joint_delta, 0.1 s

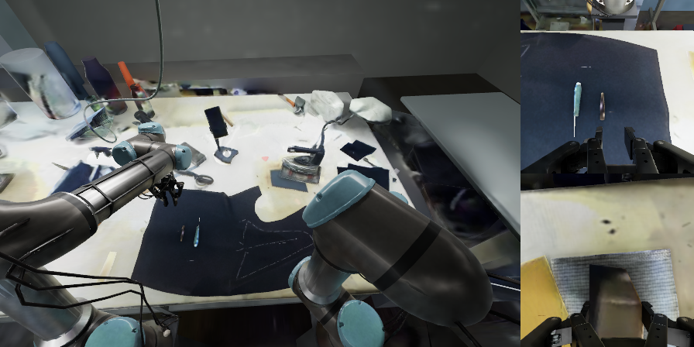R joints 37 -92 146 -145 -90 -49, 295 -481 20, 0 0 -100, 7 100 0, 66. L joints 75 -77 101 -94 -96 -14, 463 287 144, -38 0 -93, 0 100 0, 32. Camera -51 -59 907, 65 -3 -76, -6 -100 -1

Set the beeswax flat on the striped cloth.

R500500500500500500519 L500500500500500500499
